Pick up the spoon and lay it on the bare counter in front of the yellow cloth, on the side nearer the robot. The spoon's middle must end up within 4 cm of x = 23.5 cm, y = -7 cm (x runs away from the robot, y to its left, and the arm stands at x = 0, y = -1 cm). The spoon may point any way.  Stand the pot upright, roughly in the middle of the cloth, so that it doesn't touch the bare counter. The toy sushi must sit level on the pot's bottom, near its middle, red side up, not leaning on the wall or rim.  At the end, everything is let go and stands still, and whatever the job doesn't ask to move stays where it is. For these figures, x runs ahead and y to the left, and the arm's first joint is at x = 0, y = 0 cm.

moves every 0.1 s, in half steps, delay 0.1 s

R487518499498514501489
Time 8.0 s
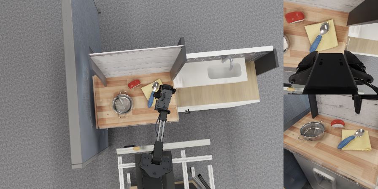C583 R518786285502599512403505477052

R477544488491530504490
R462562488489540505494
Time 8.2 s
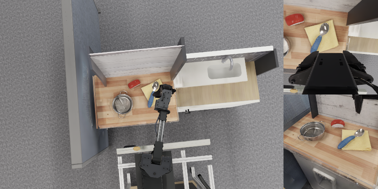C583 R516786285502599512401504484045

R453580484485548505500
R457584482483548505500
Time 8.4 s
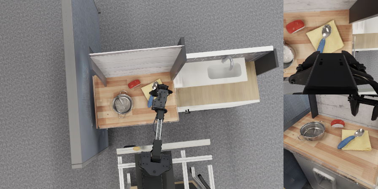C583 R512792286501599511400501502042

R462582484483544505500
R478570486486530502500
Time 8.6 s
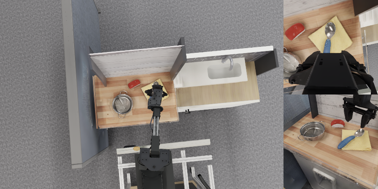C583 R508799286501600507402499519042

R491562484489518500500
R497540484492508501500
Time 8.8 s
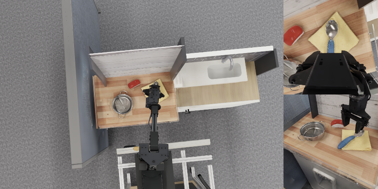C583 R506804286500600505404499528042

R502520484492502501500
R503510488494502501500
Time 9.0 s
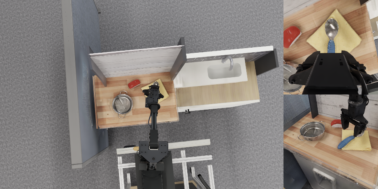C583 R506807285500600504405499530042

R503508488494502501500
R503510488494502501500
R503510488494502501500
R503508488
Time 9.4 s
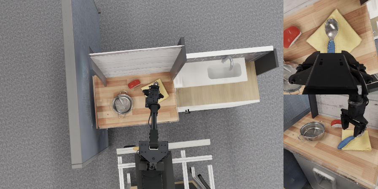C583 R506807285500600503405499530042

R501504493
hold
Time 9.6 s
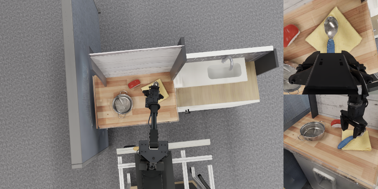C583 R506808284500600502405500530042

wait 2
R498514496
R499524492
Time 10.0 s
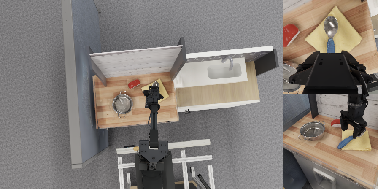C583 R506808284500600502405500530042

R499528492
R498516495
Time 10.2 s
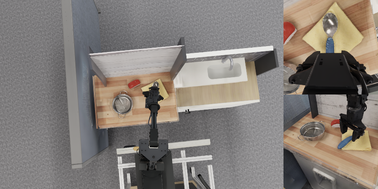C583 R506810283500600501405500530042

R499512498
R500514500
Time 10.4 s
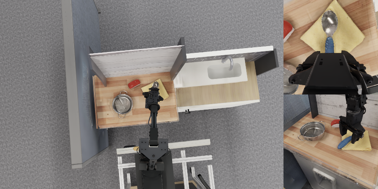C583 R506812283500600501405500530042

R501516502
R500516500
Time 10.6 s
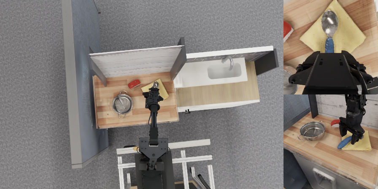C583 R506814283500600501405500530042

R498516501
R500514500
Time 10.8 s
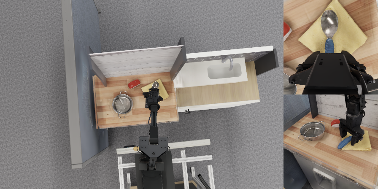C583 R506815283500600501405500531042

R500508500500500500460
R498504501500500500460
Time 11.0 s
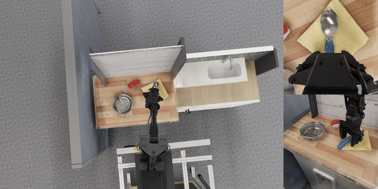C583 R506817283500600501405500531035

R498502501502500499472
R498500501502500499478
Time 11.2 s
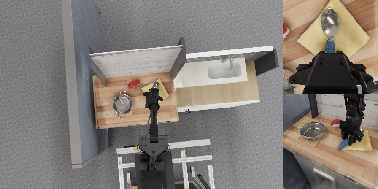C583 R506817283500600501405500531022

R500502500500500500478
R500500500500500500478
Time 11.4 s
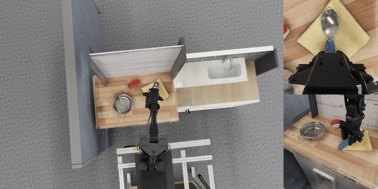C583 R506817283500600501405500531022

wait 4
R501474502
R503450501
R508452483502518499490
R511460466504536500490
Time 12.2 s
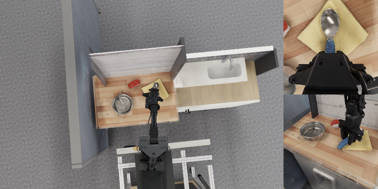C583 R506814282500600500406500533022

R514474457504546498490
R515486454502552499490
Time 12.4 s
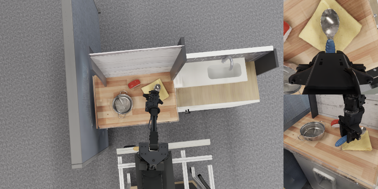C583 R505811278500600501411499545022

R516492458502554499490
R516496458500556500490
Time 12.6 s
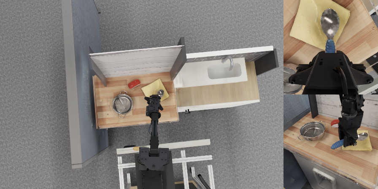C583 R506810273499600499421500562022

R516504462502556499490
R516512462504554498490
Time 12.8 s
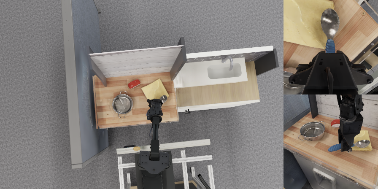C583 R507811269499600499436501577022

R512524473501538497490
R509532485501522497490
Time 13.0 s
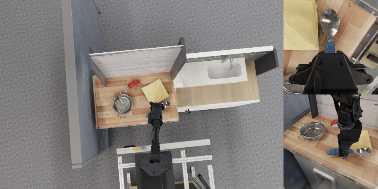C583 R509813266499600500450500587022

R504530494500510500490
R504526494
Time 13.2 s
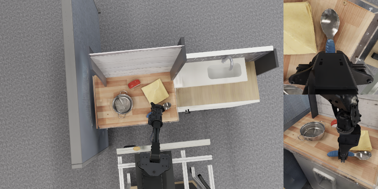C583 R509815265500600502455498590022

R504518498
R504512498
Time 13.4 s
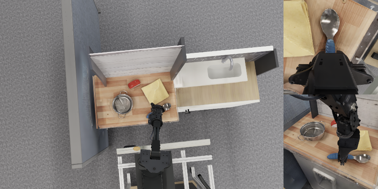C583 R509817265500600501456499590022

R504506498
R504504498
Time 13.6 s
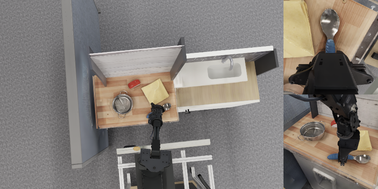C583 R509817265500600501456499590022

R502504499
R504504498
R504504498
R502504499
R502504499
hold
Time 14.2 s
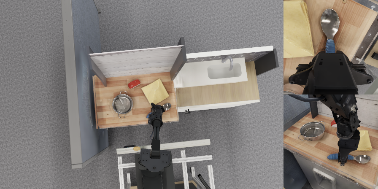C583 R509817265500600501456499590022

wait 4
R502500499500500500517
R502500499500500500517
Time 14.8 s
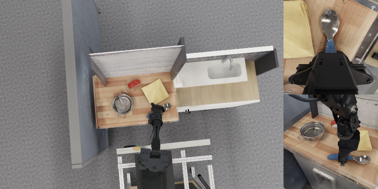C583 R509818265500600502456499590023

R502502499500500500514
R498494501
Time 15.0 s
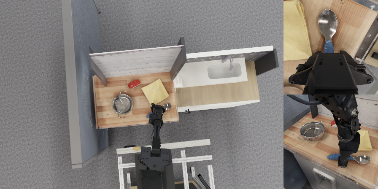C583 R510819265500600501457500590037

R498494501
R498496501
